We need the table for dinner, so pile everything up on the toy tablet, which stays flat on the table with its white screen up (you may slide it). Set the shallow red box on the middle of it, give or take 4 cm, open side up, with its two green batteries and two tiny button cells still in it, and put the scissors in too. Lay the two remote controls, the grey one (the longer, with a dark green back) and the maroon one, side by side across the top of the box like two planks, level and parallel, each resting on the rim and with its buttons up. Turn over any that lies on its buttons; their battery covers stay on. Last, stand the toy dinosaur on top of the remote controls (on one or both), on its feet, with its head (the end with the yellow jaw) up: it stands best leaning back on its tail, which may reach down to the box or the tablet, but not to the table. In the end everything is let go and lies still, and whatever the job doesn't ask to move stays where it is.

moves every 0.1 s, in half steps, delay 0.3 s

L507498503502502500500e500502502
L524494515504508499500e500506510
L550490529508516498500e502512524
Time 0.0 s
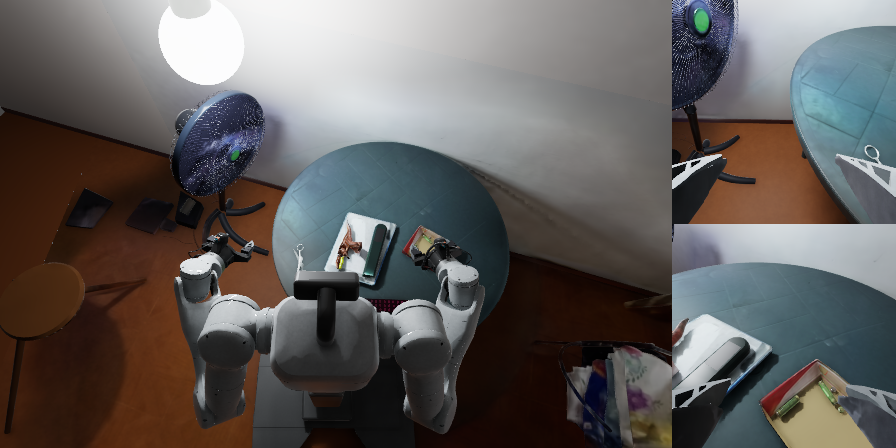C562 R576785385483557580597497522079e562773264 L425787392526558577595499469079e427773269

L578482541514524499500e502516536
L604476549520532499500e503518547
L627468552523540501500e503520557
L649460549525548502500e504520571
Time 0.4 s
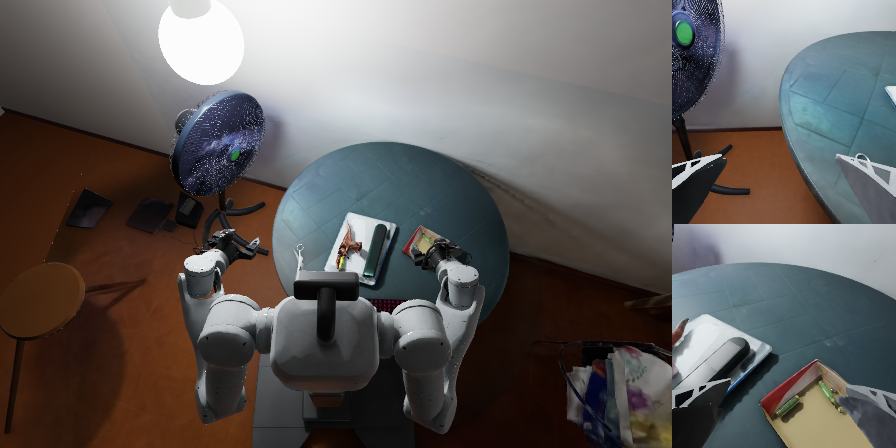C562 R576785385483557580597497522079e562773264 L434785397534554577591501459079e427775274

L670452542530554503500e504520579
L685450528533560509500e504516587
L695450509536566514500e506510593
L699454488537570518500e507504599
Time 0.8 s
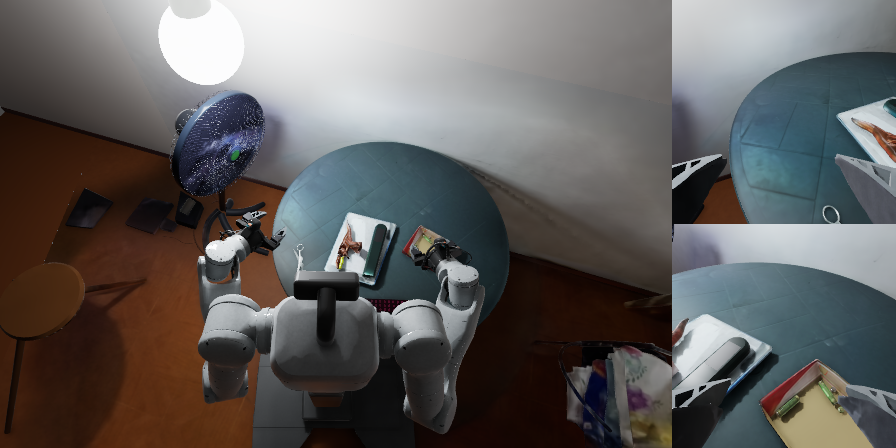C562 R576785385483557580597497522079e562773264 L463777406558540571574513433079e428779286

L693468467539572526500e506498603
L683484448542574531500e506490603
L665502432544576537500e506482605
L638526424546576545500e506474603
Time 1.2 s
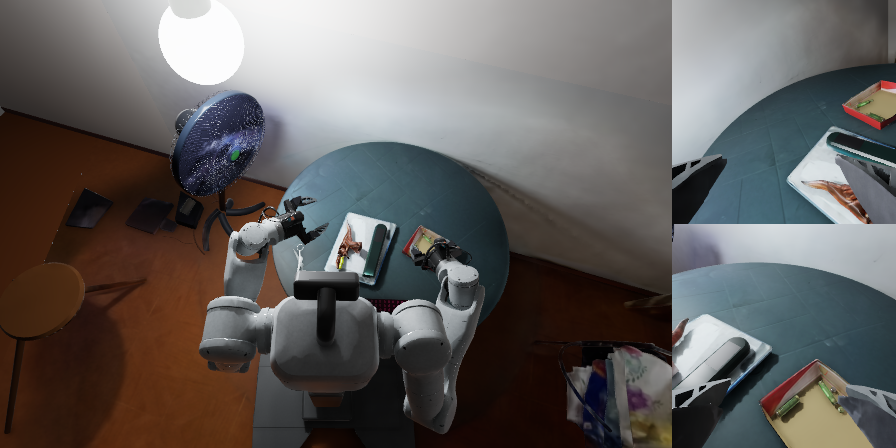C562 R576785385483557580597497522079e562773264 L502769405582534546531541414079e430779305

L609550423547574551500e506466601
L576570431546570555500e504460596
L540584445547566559500e503454590
L508594465548562563500e503450582
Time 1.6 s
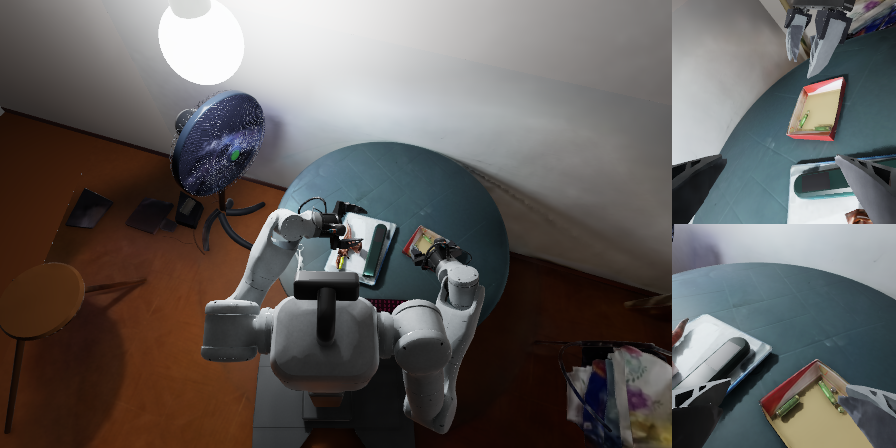C562 R576785385483557580597497522079e562773264 L531773390585551513470568433079e431775325

L479596489546556563500e503448575
L457588508543550562500e502446567
L439578527539544561500e500446560
L432564541536538557500e502450551
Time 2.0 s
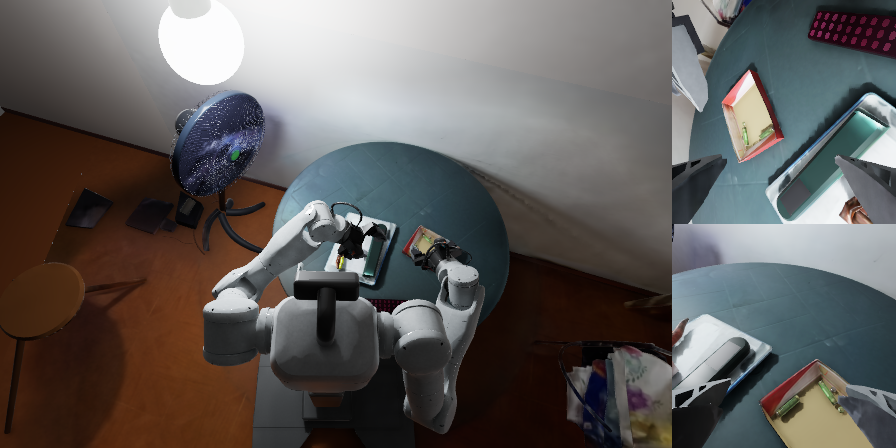C562 R576785385483557580597497522079e562773264 L535789382563577502426562474079e432767340

L428548552535530551500e500454543
L432534551529524545500e498460533
L439522547523520538500e498466527
L453514538517514527500e500474518
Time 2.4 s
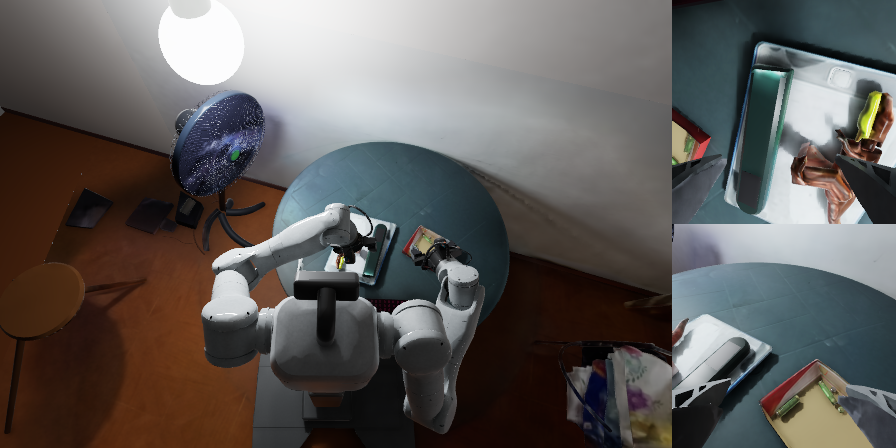C562 R576785385483557580597497522079e562773264 L522805389525596514404523516079e432757352

L471506523510508516500e498484511
L486502511504502507500e501494504
L495500505
hold
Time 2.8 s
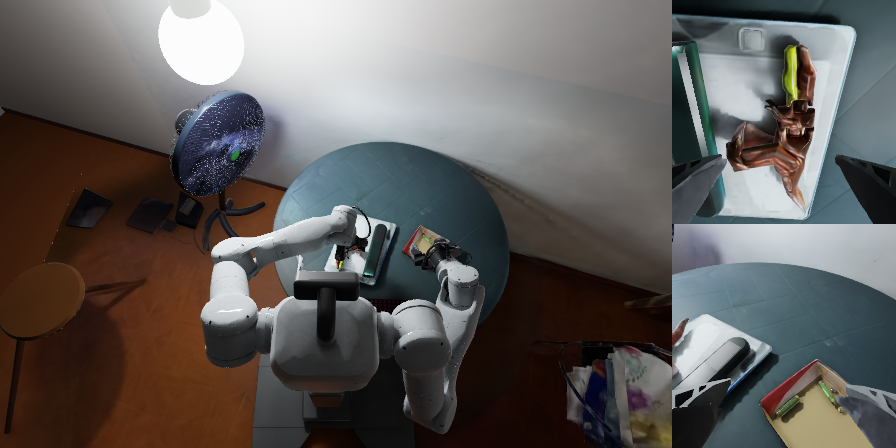C562 R576785385483557580597497522079e562773264 L513808396509597524404501528079e432751356

hold
hold
L499530502500500500477
L496560501500500500477
L492578494499500502487e494498499
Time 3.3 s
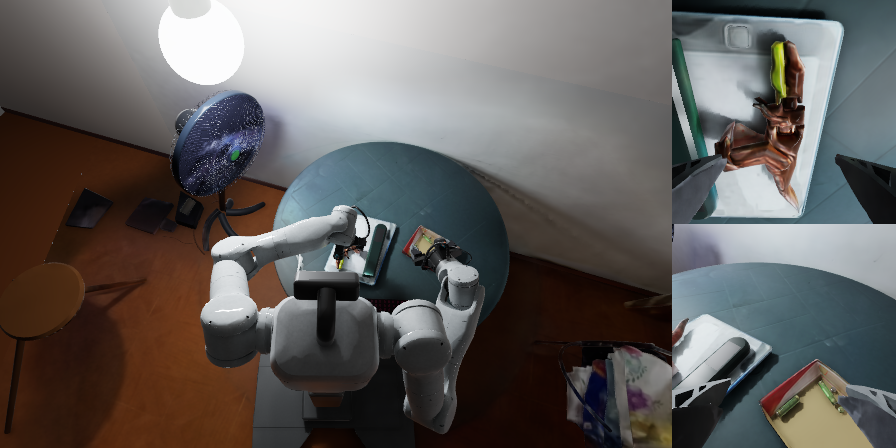C562 R576785385483557580597497522079e562773264 L512808396508597525404500528079e432751356

L493554496e494484510
L491526504
L497512503
L498510499
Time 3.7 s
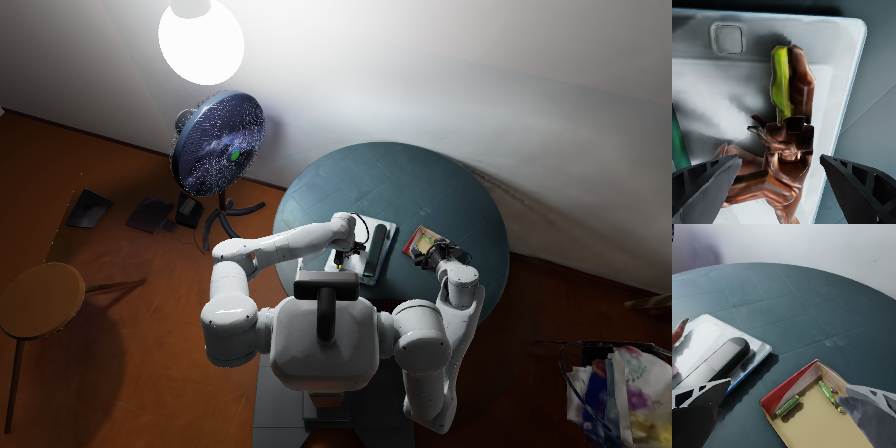C562 R576785385483557580597497522079e562773264 L512818396508597524404501528056e432752355

L500506498500500498460e498486509
L500504498500500498460e498484509
L497500503500500502460
L500500498500500500464
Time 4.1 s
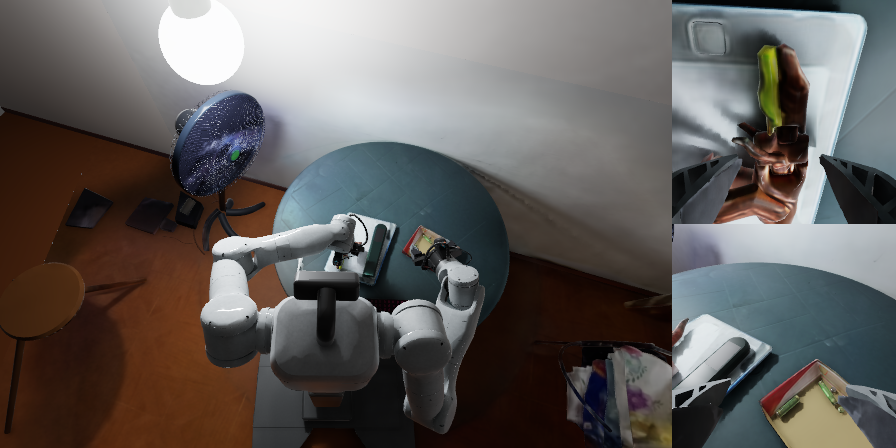C562 R576785385483557580597497522079e562773264 L512821396508597525404501528042e431750356

L500500500500500500464
L500500500500500500464
L500494500
L500486500
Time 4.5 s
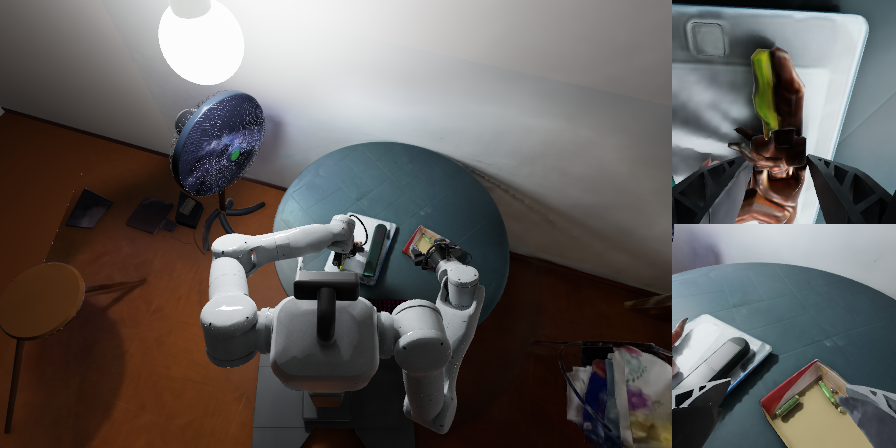C562 R576785385483557580597497522079e562773264 L511821397508597525404500529037e431749358

L500444500
L500404502e489438531
L506428507e492446529
L498472511
L496502499
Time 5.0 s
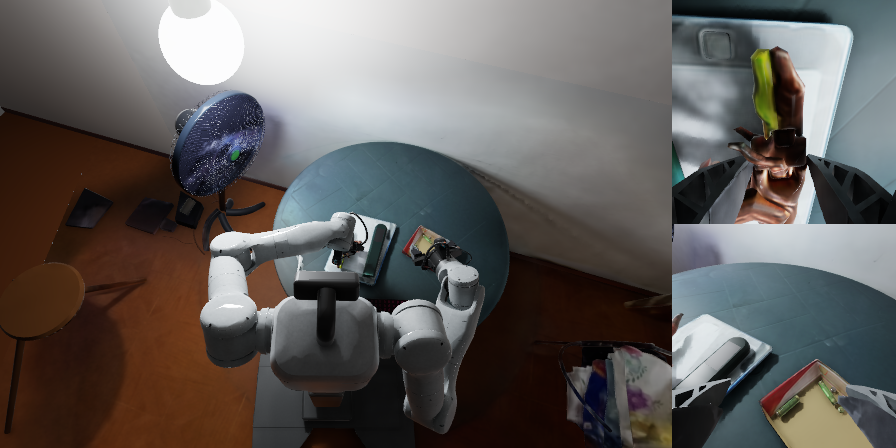C562 R576785385483557580597497522079e562773264 L511812395508597523404501528037e430746359

hold
hold
hold
L489506507498490500490e496498501
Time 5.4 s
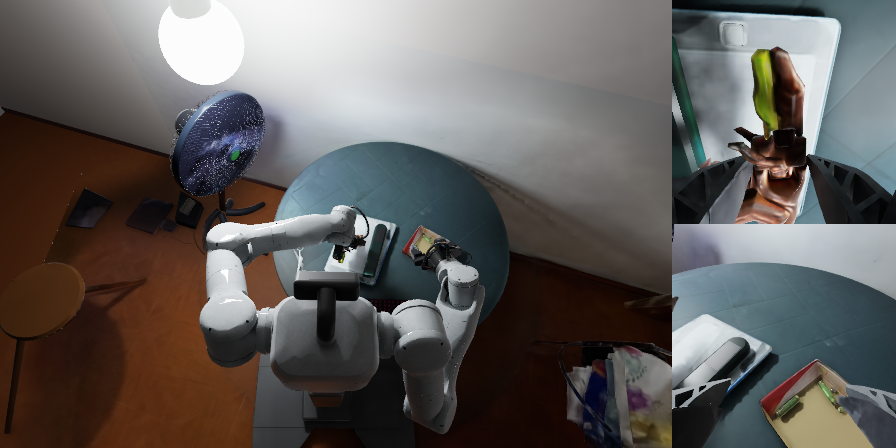C562 R576785385483557580597497522079e562773264 L511808397508597525404500528037e429741362

L459524526496468501490e488492501
L418544554494442501490e478486501
L388554574496426501490e471482499
L376548583503422503490e469482499
L384536573505432505490e475484500
L419522548505456503490e484488500
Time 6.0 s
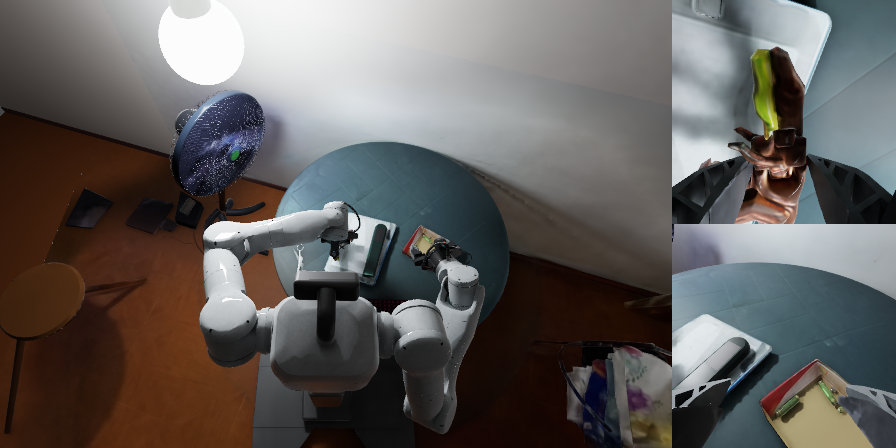C562 R576785385483557580597497522079e562773264 L501814403501597523400501499037e427739362

L462508521502482501490e492494500
L491502506
hold
hold
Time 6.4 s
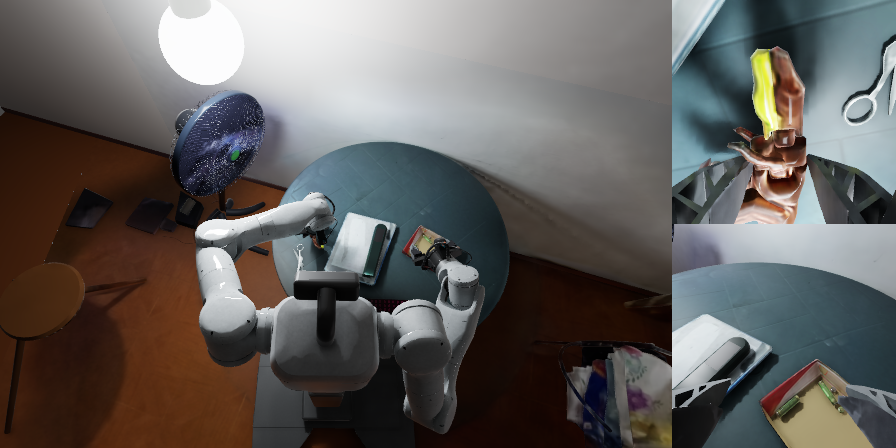C562 R576785385483557580597497522079e562773264 L482820415490597524408500461037e423736362

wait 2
L500508500
L500514500
L500518498
L500516500
L500514500e505490505
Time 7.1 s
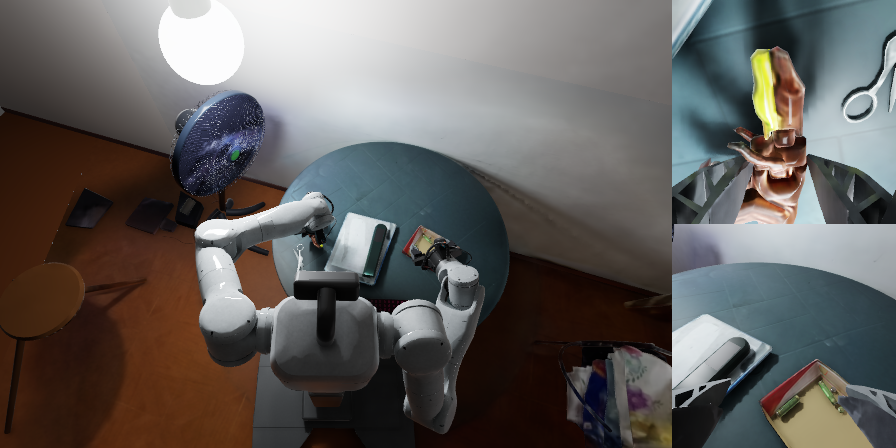C562 R576785385483557580597497522079e562773264 L482821415490597524409500460037e423736362

L498512499e504486507
L496510501
L498510500
L500506500
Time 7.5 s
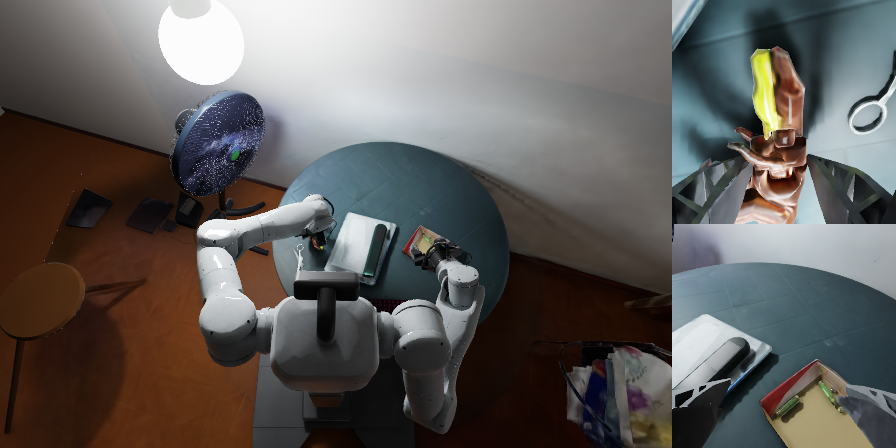C562 R576785385483557580597497522079e562773264 L482824415490597523408500460037e423736362

hold
hold
hold
L498502500500500500516
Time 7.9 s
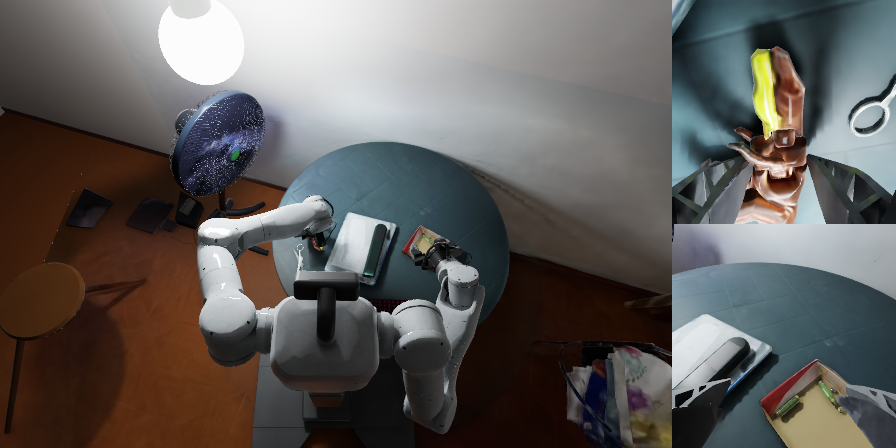C562 R576785385483557580597497522079e562773264 L482825415490597524408500460037e424736362

L498500500500500500516
L500500500500500500514
hold
hold
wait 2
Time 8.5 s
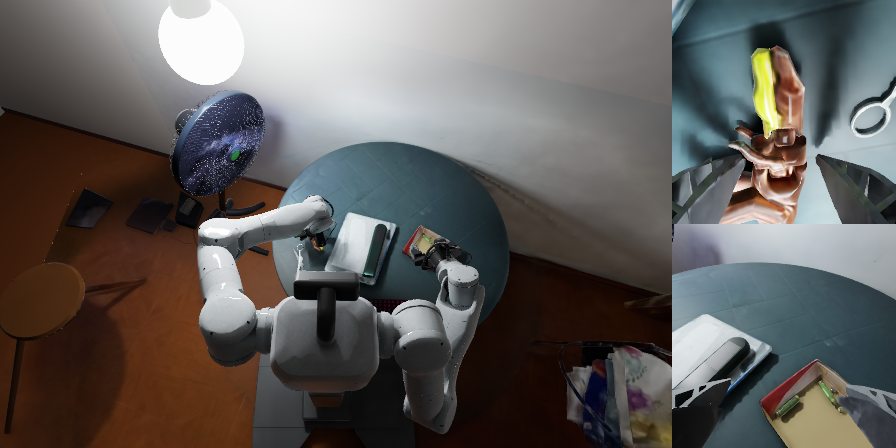C562 R576785385483557580597497522079e562773264 L482825415490597524408500460051e424735362

L500478500
L500456500
L503424503502500500516
L503406503502502500516
L505436503501502498509e490456509
L505476503e497474507
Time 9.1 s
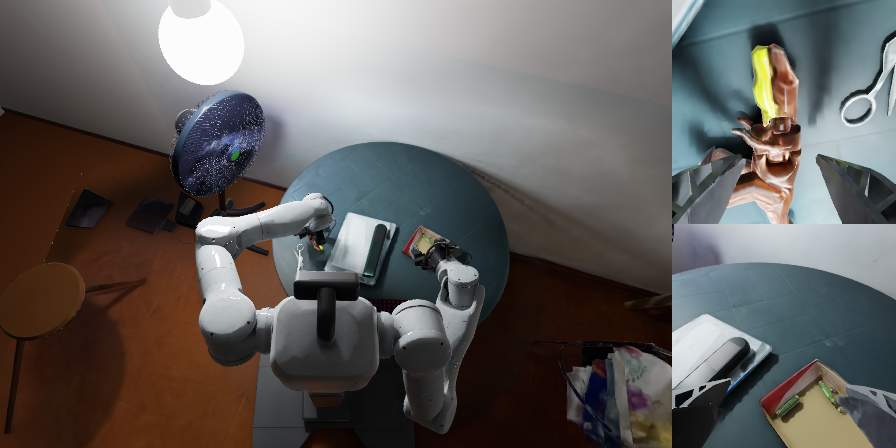C562 R576785385483557580597497522079e562773264 L481818415489597523409499460058e422732363

hold
hold
hold
hold
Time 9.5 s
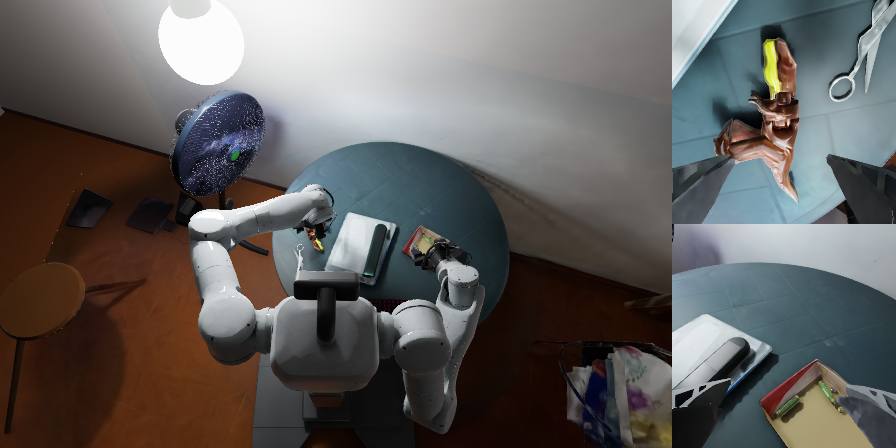C562 R576785385483557580597497522079e562773264 L482810415490597524408500460066e421727364

L515500501500504500500e511498504
L554504502500516500500e536498514
L603510500500534498500e571496522
L642512493500546498500e600494524
L663510484500554500500e620490519
L672506472500558502500e630486510
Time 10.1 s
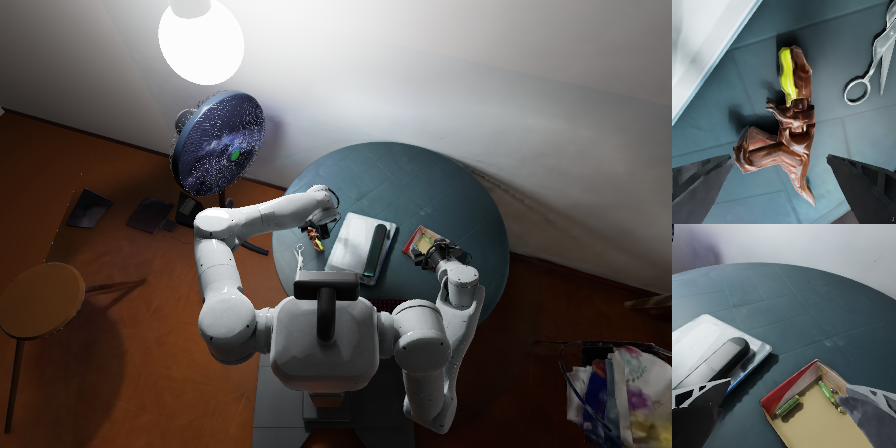C562 R576785385483557580597497522079e562773264 L493811415494597525404501472066e429727366

L662502462502554501500e627484499
L640498457502546501500e613484490
L608496460501536504500e589486485
L564496477500522502500e557492489
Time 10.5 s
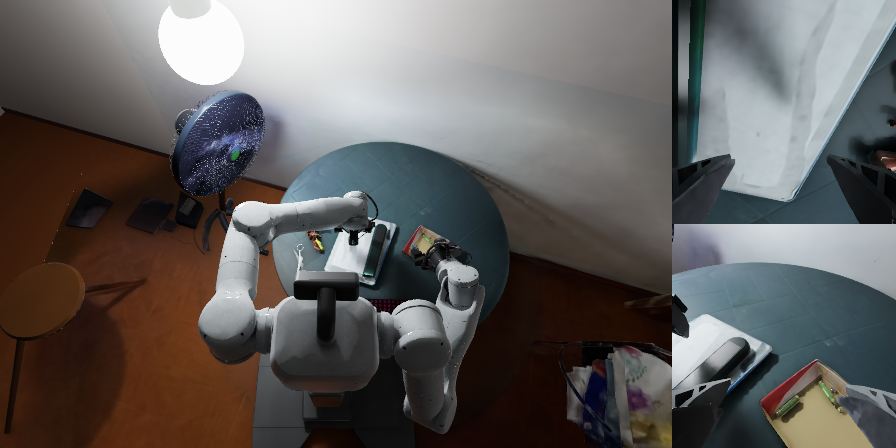C562 R576785385483557580597497522079e562773264 L527812409505597525401502512066e451725368

L523498494502508501500e521496495
hold
hold
hold
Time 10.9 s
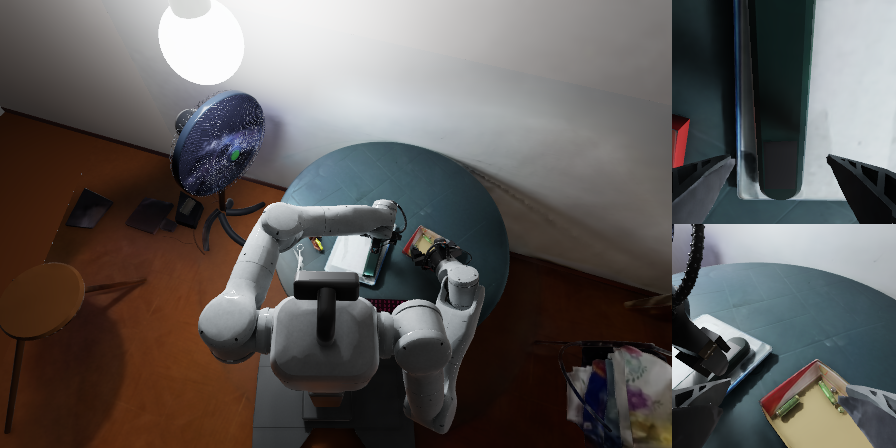C562 R576785385483557580597497522079e562773264 L542812403508597524404501529066e465723366

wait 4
L500530500
L502560501
L499552496
L497526497
L500514498
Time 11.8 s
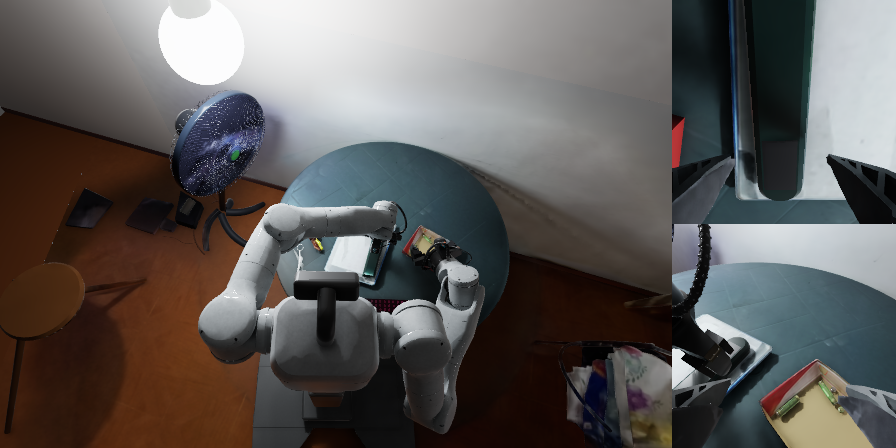C562 R576785385483557580597497522079e562773264 L543817404508596526404500529066e466724366

L501514496
L501512496
L501506498498500499460
L501504498498500499460
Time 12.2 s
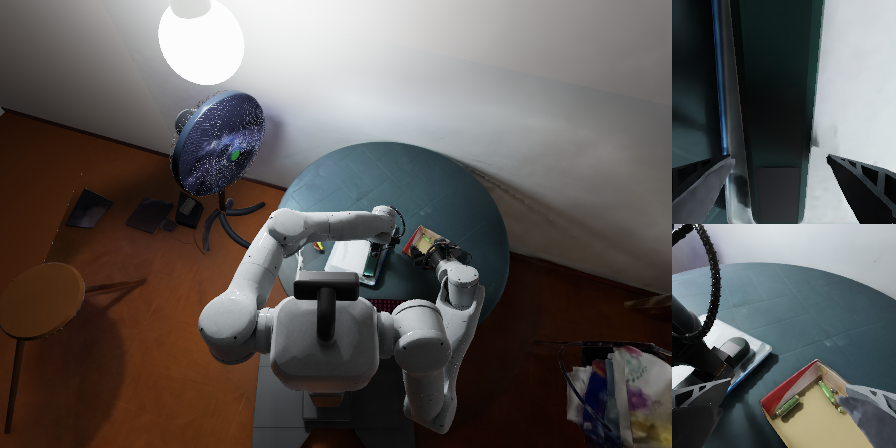C562 R576785385483557580597497522079e562773264 L542821404507596526404499529066e468727365

L501502498498500500460
L500502498498500500460
L499502496500500500460
L499502496500500500460
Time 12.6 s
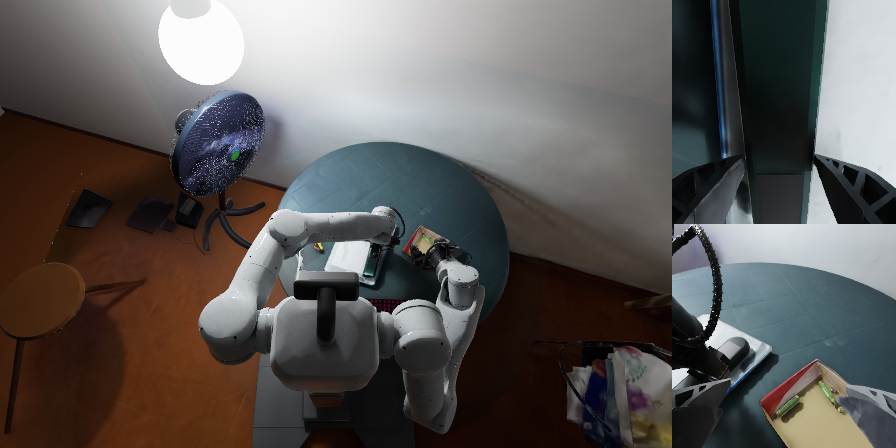C562 R576785385483557580597497522079e562773264 L542822404507597525404500529047e468728364

L499494496
L500488498
L502450500e482486510
L502414501e475468514
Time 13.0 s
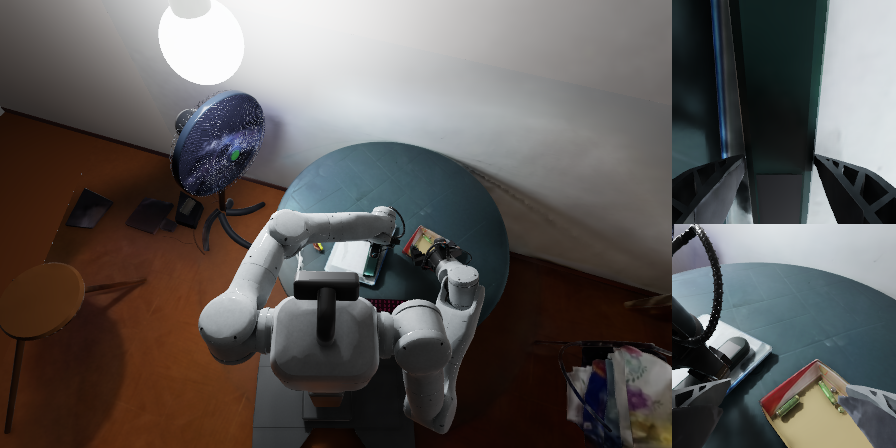C562 R576785385483557580597497522079e562773264 L542822404507597525404500529047e467727365

L509396502
L507398503
L505438503
L503476503
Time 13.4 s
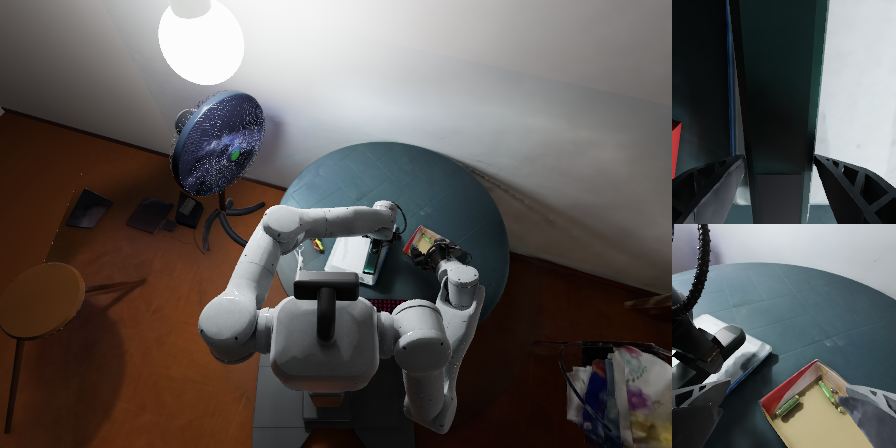C562 R576785385483557580597497522079e562773264 L542809403506597524404499529047e465723366

hold
hold
hold
hold
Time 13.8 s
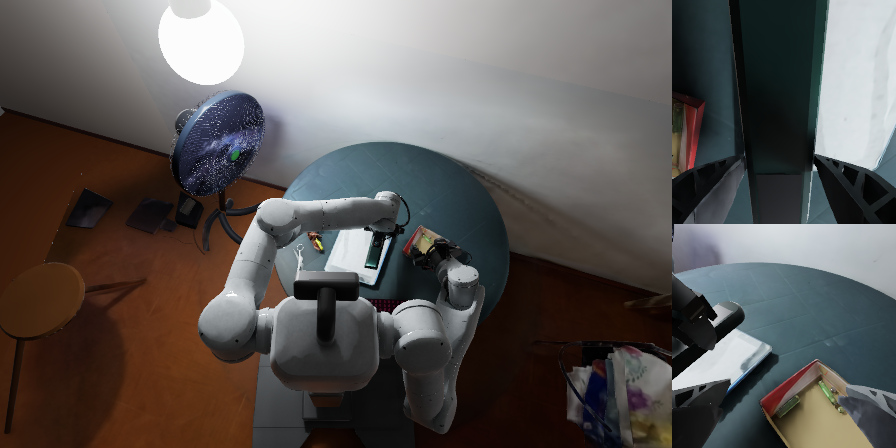C562 R576785385483557580597497522079e562773264 L542801404507597525404500529047e463719368

L497502497495498497490e492500502
L484512485486494495490e477506506
L468524470475490489490e457512508
L458532452461484484490e434518509
L449530440452478479490e415522506
L446520428446472472490e398526502
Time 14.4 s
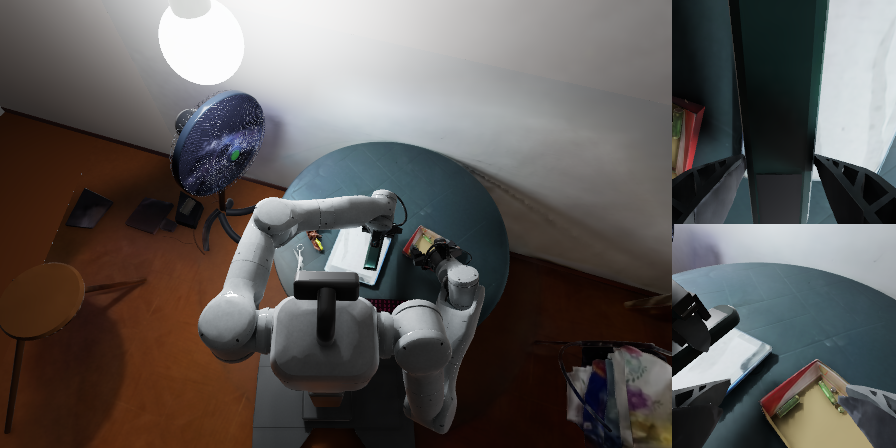C562 R576785385483557580597497522079e562773264 L539803401510598516403506525047e457720368

L443506423441468469490e385528492
L447488422438464465490e378528480
L450468428439458461490e373526466
L453448439439454459490e370520455
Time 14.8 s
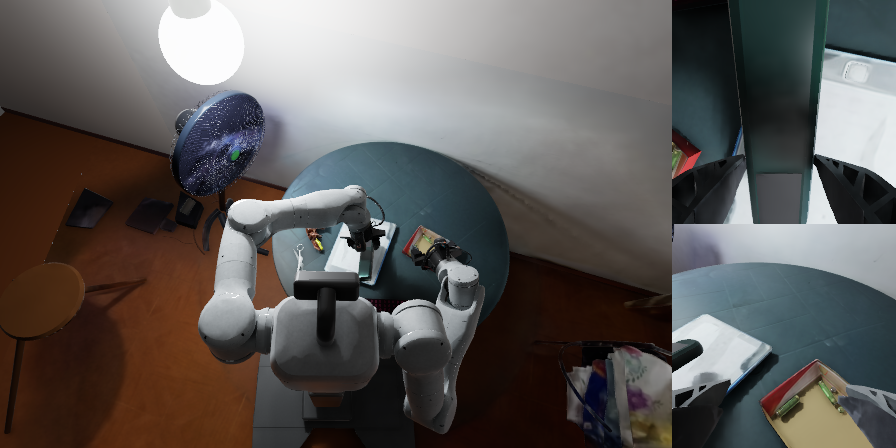C562 R576785385483557580597497522079e562773264 L528807386529594481404530499047e438724368

L454430453441452459490e376516443
L453420474447450459490e383510433
L450414489452448462490e392504425
L450414504457450465490e406498424
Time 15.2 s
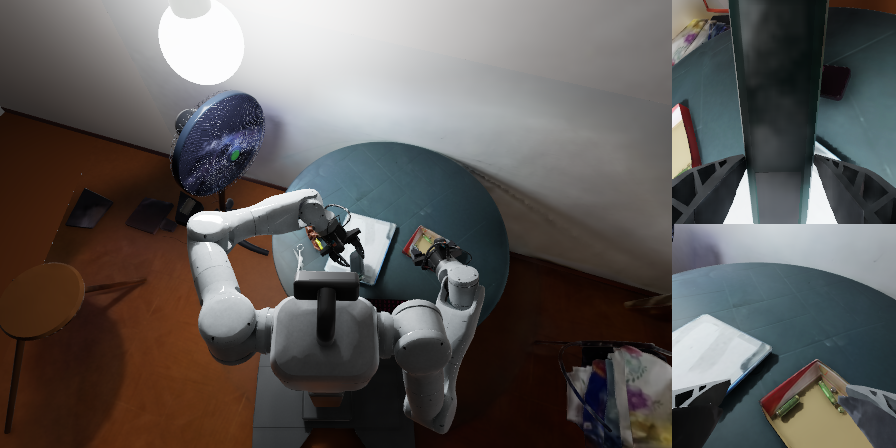C562 R576785385483557580597497522079e562773264 L519797374564566460424544452047e413728359

L449420512462454468490e423492426
L451432518469460472490e437490433
L457446518476468479490e451490442
L467458516482476484490e467492456
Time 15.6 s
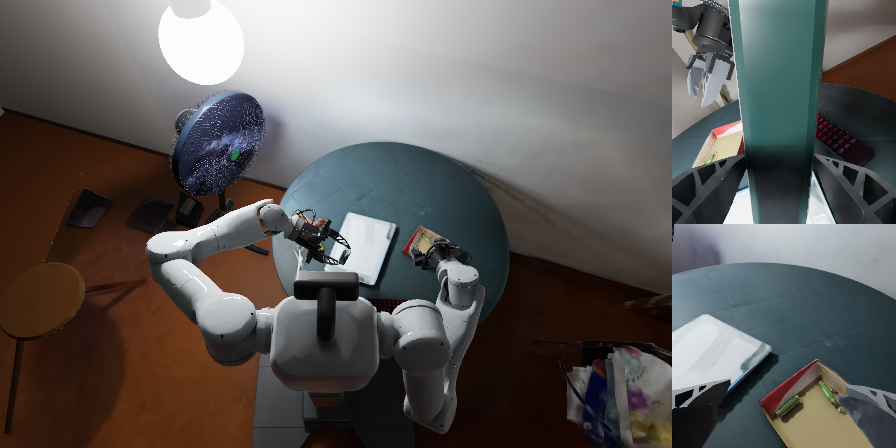C562 R576785385483557580597497522079e562773264 L509779374590533472460538416047e394728345

L480474509489484490490e481494474
L492492502497494497490e491496488
hold
hold
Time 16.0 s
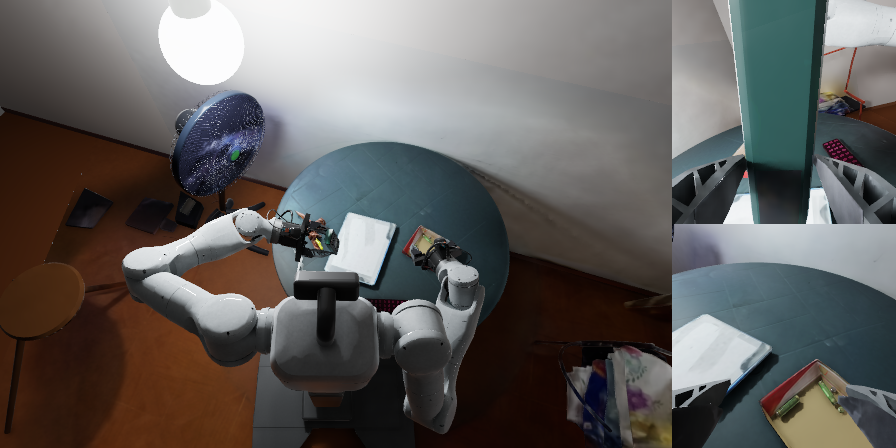C562 R576785385483557580597497522079e562773264 L501770378597519486481530406047e386726336

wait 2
R499506502499496496500e509498502
R498524509497482486500e530494505
R497550513494466475500e558486511
R500576510490454465500e579476514
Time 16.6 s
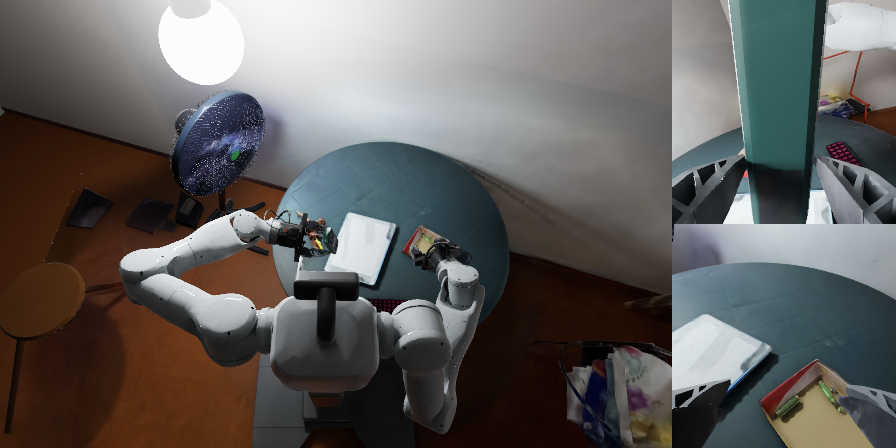C562 R576785386483558580597496523079e564772265 L501770378597519487481530406047e385726335

R506596499484446459500e589468520
R518604481477444456500e590462524
R530598468476446460500e580460524
R535580467478456468500e563464522
